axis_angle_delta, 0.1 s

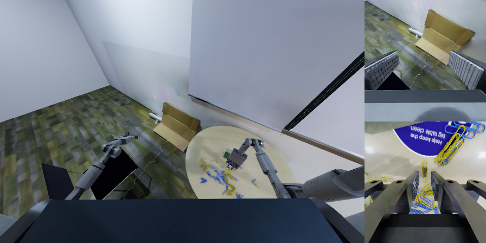R 398 -401 33, -10 7 -99, -62 -78 1, 22. L 615 426 184, 76 -3 -65, -1 -100 3, 81. Base. Camera 59 -2 904, 71 0 -70, -1 -100 -1

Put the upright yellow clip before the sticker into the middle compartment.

right position: 0.2 0.1 -0.2; rotation: 0.52 -0.69 0.50 0.8; gripper: 1.7
left position: 0.0 0.0 0.0
base: 0.0 0.0 0.0
